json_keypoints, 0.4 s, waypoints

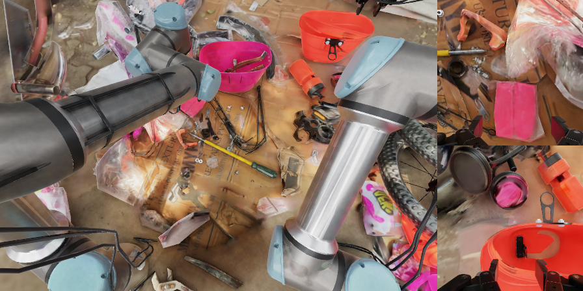R 816 -475 217, -1 0 -100, 16 99 0, 50. L 574 130 86, 0 0 -100, 53 85 0, 87. Camera 84 -6 764, 39 4 -92, 2 -100 -3
{"right": {"points": [817.0, -475.3, 337.1, 810.7, -510.0, 217.2, 821.8, -440.9, 217.0]}, "left": {"points": [573.5, 130.8, 205.6, 601.9, 175.6, 85.5, 545.9, 85.0, 85.7]}}

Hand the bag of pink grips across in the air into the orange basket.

{"right": {"points": [816.9, -475.1, 337.1, 810.8, -510.0, 217.1, 821.8, -440.8, 217.0]}, "left": {"points": [572.2, 131.2, 201.1, 600.2, 177.0, 81.1, 544.3, 85.5, 81.1]}}
